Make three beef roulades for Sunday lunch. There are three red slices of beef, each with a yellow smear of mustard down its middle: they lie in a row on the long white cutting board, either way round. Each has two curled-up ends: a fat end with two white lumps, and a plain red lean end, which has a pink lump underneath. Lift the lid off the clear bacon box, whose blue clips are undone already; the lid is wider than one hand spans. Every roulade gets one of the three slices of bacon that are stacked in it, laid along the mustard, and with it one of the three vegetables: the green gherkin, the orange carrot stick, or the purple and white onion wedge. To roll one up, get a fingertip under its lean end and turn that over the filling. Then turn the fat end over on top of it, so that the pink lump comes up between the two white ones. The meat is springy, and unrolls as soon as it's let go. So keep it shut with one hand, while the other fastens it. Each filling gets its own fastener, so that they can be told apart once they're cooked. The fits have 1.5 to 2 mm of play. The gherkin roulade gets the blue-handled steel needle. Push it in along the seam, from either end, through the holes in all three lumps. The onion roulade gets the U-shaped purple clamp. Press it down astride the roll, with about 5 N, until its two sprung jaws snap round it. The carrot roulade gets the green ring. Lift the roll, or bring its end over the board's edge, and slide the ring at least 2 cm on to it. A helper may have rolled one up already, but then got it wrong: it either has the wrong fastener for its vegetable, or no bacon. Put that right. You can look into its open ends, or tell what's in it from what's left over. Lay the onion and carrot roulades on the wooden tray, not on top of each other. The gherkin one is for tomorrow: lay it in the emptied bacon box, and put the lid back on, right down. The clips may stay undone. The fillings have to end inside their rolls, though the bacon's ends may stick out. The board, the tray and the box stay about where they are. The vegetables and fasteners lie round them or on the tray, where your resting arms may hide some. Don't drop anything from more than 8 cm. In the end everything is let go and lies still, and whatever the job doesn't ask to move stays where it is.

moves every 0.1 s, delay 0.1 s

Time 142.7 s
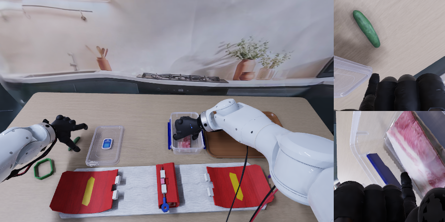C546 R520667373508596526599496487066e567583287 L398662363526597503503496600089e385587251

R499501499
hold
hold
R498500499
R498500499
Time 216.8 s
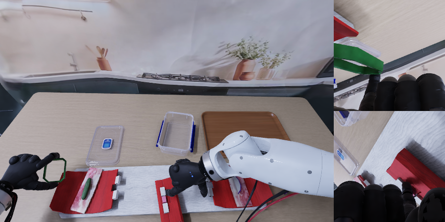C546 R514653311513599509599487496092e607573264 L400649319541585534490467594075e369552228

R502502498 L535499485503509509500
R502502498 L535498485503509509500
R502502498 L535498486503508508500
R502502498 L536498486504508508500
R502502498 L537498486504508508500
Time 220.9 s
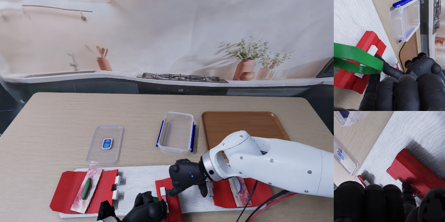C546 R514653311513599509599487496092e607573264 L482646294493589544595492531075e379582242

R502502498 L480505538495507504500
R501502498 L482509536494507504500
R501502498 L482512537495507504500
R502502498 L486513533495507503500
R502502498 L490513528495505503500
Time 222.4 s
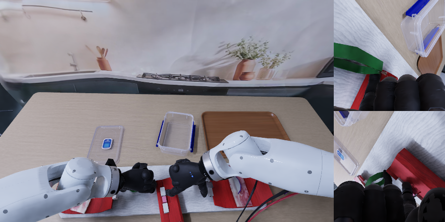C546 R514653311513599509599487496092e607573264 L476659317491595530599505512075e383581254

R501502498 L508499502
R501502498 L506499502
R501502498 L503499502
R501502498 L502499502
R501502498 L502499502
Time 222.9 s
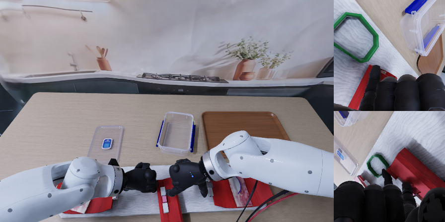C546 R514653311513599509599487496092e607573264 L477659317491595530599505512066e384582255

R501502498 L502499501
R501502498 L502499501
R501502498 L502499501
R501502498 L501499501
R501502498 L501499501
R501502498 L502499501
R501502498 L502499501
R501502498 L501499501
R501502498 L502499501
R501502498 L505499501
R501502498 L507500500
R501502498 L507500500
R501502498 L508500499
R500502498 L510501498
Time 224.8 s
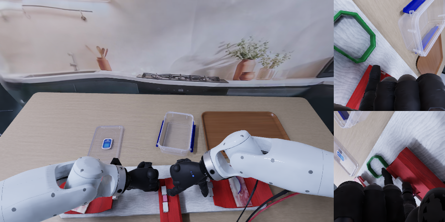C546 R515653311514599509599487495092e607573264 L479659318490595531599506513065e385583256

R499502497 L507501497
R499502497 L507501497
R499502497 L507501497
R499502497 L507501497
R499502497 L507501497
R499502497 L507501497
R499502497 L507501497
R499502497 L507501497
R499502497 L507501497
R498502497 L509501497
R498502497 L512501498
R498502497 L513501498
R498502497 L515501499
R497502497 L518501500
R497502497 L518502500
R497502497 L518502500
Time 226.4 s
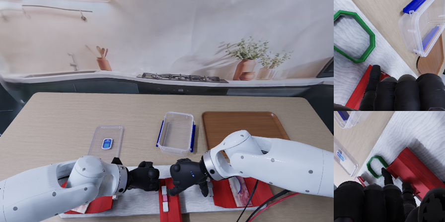C546 R515653311514599509599487495092e608573264 L480659318489595530599507514065e385584257

R497502496 L516502499500501497500
R500500500500500500500 L500500500500500500500
R500500500 L500500500
hold
hold
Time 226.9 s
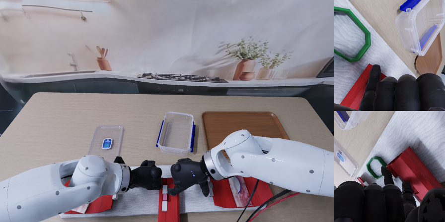C546 R516653312514599509599486495092e608573264 L481658319490595531599506513065e386584258

hold
L502500500
L504500500
L505500499
L506500499
L505500499
L504500498
L504501498
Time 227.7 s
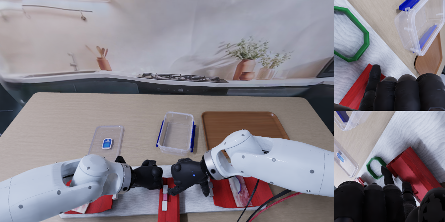C546 R516653312514599509599486494092e608573264 L482658320489594531599506514065e387585258

L504501498
L504501498
L504500498
L503500498
L503501498
L504501498
L504501498
L503500498
L503500498
L503501498
R498500499 L503501498
R497500499 L503501498
R496500499 L503500498
R495500499 L503500498
R494500499 L503501498
R494500498 L503501498
R494500498 L503501498
R494500499 L503500498
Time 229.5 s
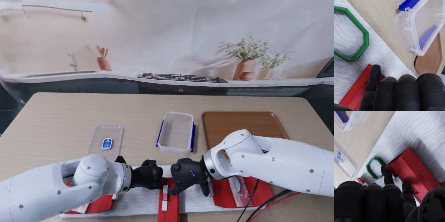C546 R516653312515598508599485494092e608573264 L482658320489594531599506514065e387585258

R494501499 L503500498
R494500498 L503501498
R494500498 L503501498
R494501499 L503501498
R495501499 L503500498
R494500498 L503500498
R494500498 L503501498
R495500499 L503501498
R495501499 L503501498
R494500498 L503500498
R494500498 L503500498
R495501499 L505501498
R495501499 L507501498
R494500498 L508501498
R494500498 L510501498
R495500498 L510501498
R495501499 L510501498
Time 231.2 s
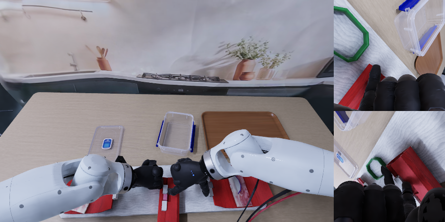C546 R516653312515598508599485494092e608573264 L482658320489594531599507514065e387585258

R497501499 L501499499
R498501498 L492497499
R499501498 L488488501498501499500
R501502499 L485480505497500500500
R501502499 L490483511492501499500
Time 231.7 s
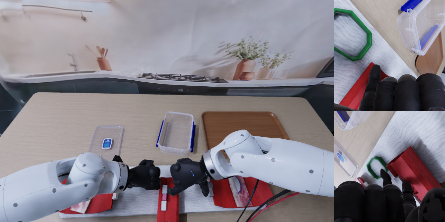C546 R516653312514599509599486495092e608573264 L480656319490595528599506513065e386583258

R501501498 L494493512486502498500
R501501498 L496499516484502498500
R500501499 L498500516484503497500
R500502499 L499502515483503497500
R500501499 L499503515483502498500
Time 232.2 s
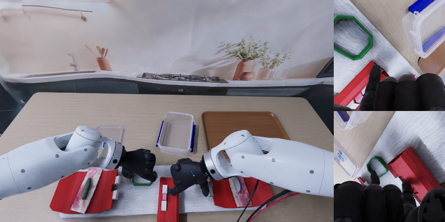C546 R516653312514599509599486495092e608573264 L478654323495600502600505506065e389581265

L499504514483502498500
L499504513483502498500
L499502509491501499500
L500502508493501500500
L500503506489502499500e520491522
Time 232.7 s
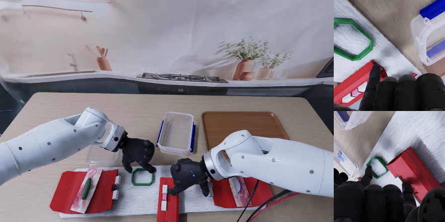C546 R516653312514599509599486495092e608573264 L477656327497597476600503501065e399580275

L500503508489502499500e523489524
L498503510489502500500
L498504509487502499500
L499505508490502499500
L499503506496501500500
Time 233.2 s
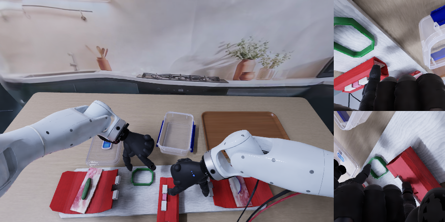C546 R516653312514599509599486495092e608573264 L477658329499589455600499496065e410578285

L500501503
hold
hold
hold
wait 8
L500500500500500500526
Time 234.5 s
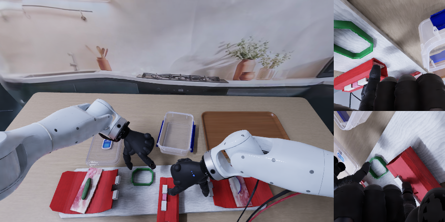C546 R516653312514599509599486495092e608573264 L477658331499589453600499496065e414578287

L500500500500500500526
L500500500500500500514
hold
hold
hold
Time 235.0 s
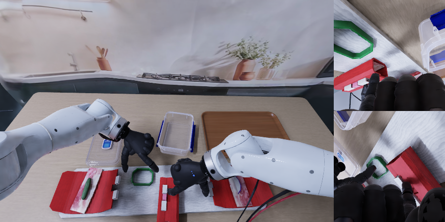C546 R516653312514599509599486495092e608573264 L477658331499589453600499496089e414578287

hold
L500509496
L499517493499500501500
L499515493
L500513494
L500512495
L499513494
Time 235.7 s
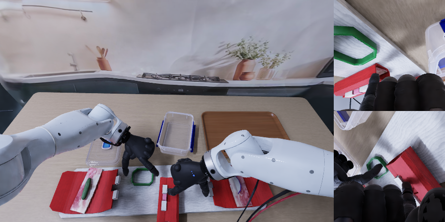C546 R516653312514599509599486495092e608573264 L477664329498588453600500496089e416580286

L499511496e503499502
L500509497e504497503
L498509499
L499508500
L500508500
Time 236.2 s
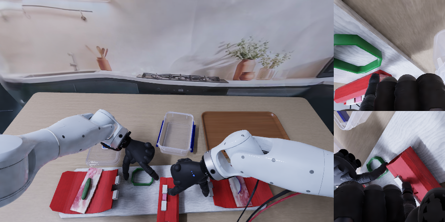C546 R516653312514599509599486495092e608573264 L477669328498588453600500496089e418581287

L500508498
L500505499
L500502499
hold
hold
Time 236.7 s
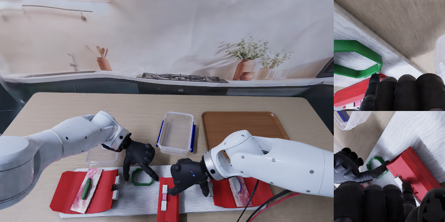C546 R516653312514599509599486495092e608573264 L477671327498588453600500496090e420582287

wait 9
L500500500500499500474
L499500500500499500474
L499500500500500500490
L498500500
hold
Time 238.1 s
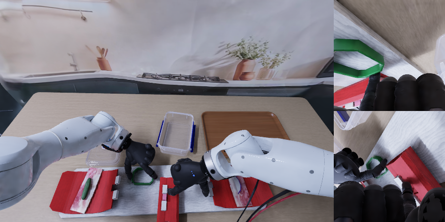C546 R516653312514599509599486495092e608573264 L477670327498588453600500496074e419582287

hold
L499501501500500500506
hold
L499492501
L500484500
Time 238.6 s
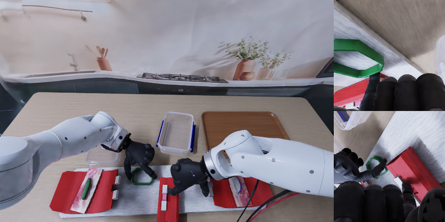C546 R516653312514599509599486495092e608573264 L476670327498588452600500496074e419582287

L500477501
L500476502
L501484502e491486503
L501493502e497491503
L498500501
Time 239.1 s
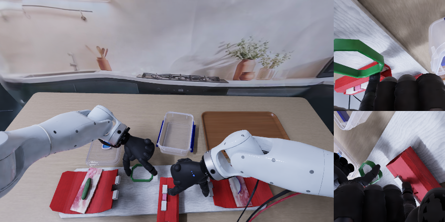C546 R516653312514599509599486495092e608573264 L477662327499588452600499497074e412577286

hold
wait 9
R500502499 L498491490508500500490
R500502499 L496483479515500500490
R500502499 L494475471517500498490
R500502499 L494474470518501497490
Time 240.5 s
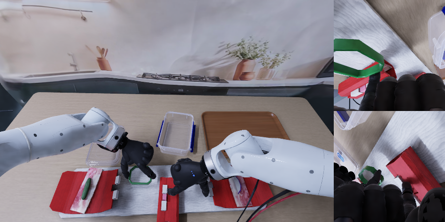C546 R516653312514599509599486495092e608573264 L476659323497594466600502496074e401573281

R500502499 L495475468518501498490
R500502499 L494477468518501499490
R500502499 L496478467518501498490
R500502499 L496480467518500498490
R500502499 L499484465517500499490
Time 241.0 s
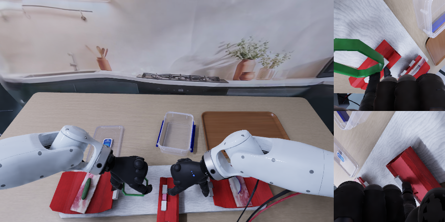C546 R516653312514599509599486495092e608573264 L474647309500600500600500495074e381566263

R500502499 L503487464517501499490
R501502499 L509492462517501499490
R500502499 L511496462517500499490
R500502499 L515501462516501498490
R500502499 L517505464516501498490
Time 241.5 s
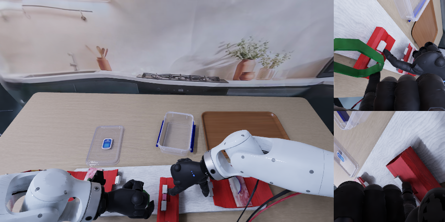C546 R516653312514599509599487495092e608573264 L478642293502592538600501494074e375565249

R500502499 L519512468516500499490
R501502499 L522516469515501499490
R501502499 L524519470515501498490
R500502499 L524521473515501498490
R500502499 L524523473515501499490
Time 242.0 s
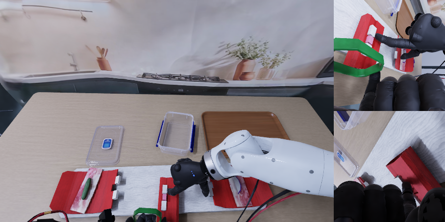C546 R516653312514599509599487495092e608573264 L487646283504576565600501494074e378575249

R500502499 L523522475515501499490
R500502499 L515516481508501500490
R501502499 L511515484507501500490
R501502499 L511511489510500500490
R500502499 L512514486508500500490e523520513
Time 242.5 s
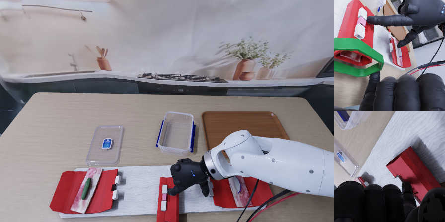C546 R516653312514599509599487495092e608573264 L494653277505558581600501494074e386589251

R500500500 L500500500500500500490
L500500500500500500490
L499497499
L498498501
L497499501
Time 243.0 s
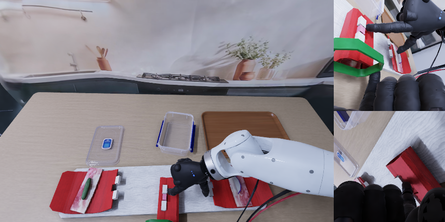C546 R516653312514599509599487495092e608573264 L493652280503554584600501497074e387590252

hold
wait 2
R500501500 L497492503492497498490
R500502500 L496483505485495496490
R500502500 L493478511483494494490
L489481514483494495490
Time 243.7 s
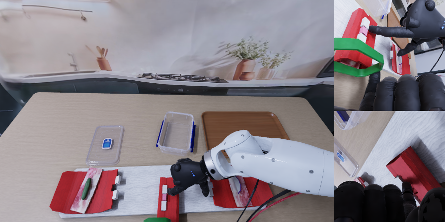C546 R516653312514599509599487495092e608573264 L492649280501566575600497501074e384586251

L481489520484494495490
L476494524484494495490
L471498526484493496490
L472497527485493495490
L471499526485493495490
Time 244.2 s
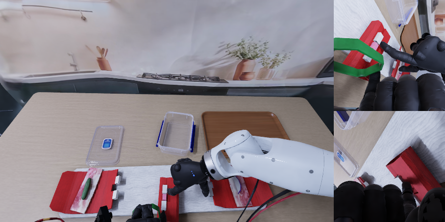C546 R516653312514599509599487495092e608573264 L483647288502587548599490514074e377573248

L470501527484493496490
L472501529484493497490
L475501531484494497490
L481502533484494496490
L485503535485493496490
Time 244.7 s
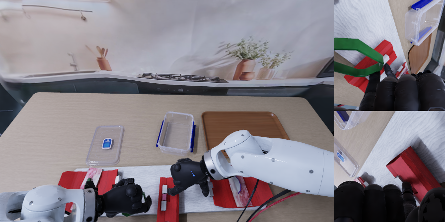C546 R516653312514599509599487495092e608573264 L471648299506598518595489528074e374565246

L494507534484494496490
L500512532484494495490
L505516531484494495490
L507519528483494496490
L509519528483495496490
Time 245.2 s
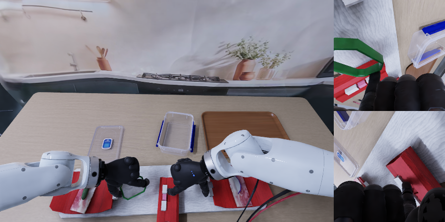C546 R516653312514599509599487495092e608573264 L470656314515598484590493543074e379569257

L510519527483495495490
L506511518490496497490
L505511516492497498490
L505512514489497497490
L506512516490496497490
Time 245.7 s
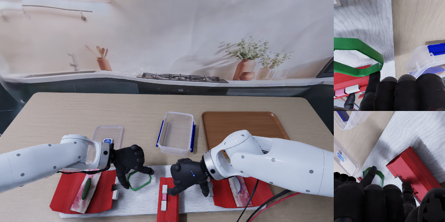C546 R516653312514599509599487495092e608573264 L473662323522591464587499550074e388576267

L504508511494497498490
L503509505497499499490
L502510502498499499490
L502510500
L501509500498500500490
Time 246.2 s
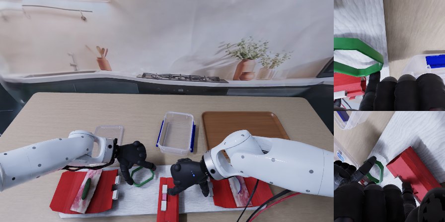C546 R516653312514599509599487495092e608573264 L474666326525588459585500552073e393579271

L501508500
L501508501
L501509500498500500490
L501506499
L501503499
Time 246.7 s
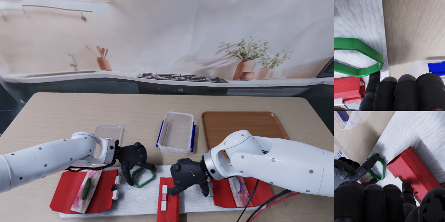C546 R516653312514599509599487495092e608573264 L474670327525587458585501552073e395581272

hold
hold
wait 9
L500499500500500500521
L500499500500500500521
L499500500496499496512
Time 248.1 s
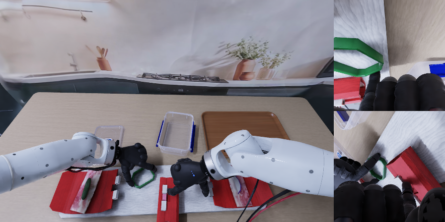C546 R516653312514599509599487495092e608573264 L474670327525587457585501552081e396581272

L498502501491499493500
L496506503489499492500
L497506503488499491500
L497507502487499491500
L497507502487498491500
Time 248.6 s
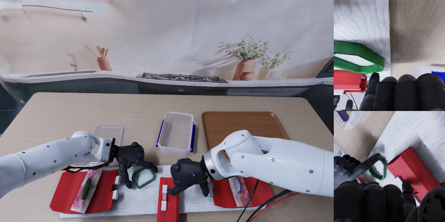C546 R516653312514599509599487495092e608573264 L473671326538571441585498553088e402585275

L498506502493499496500
L499505502
hold
hold
hold
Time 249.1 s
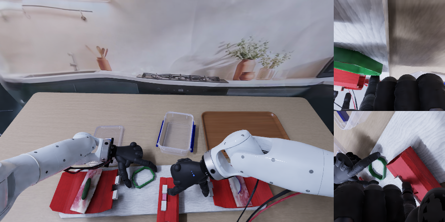C546 R516653312514599509599487495092e608573264 L473673327541565437584498554088e408588277

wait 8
L500499500500500500474
L500499500500500500474
L500500500500500500489
L500500500500500500492
L500500500500500500492
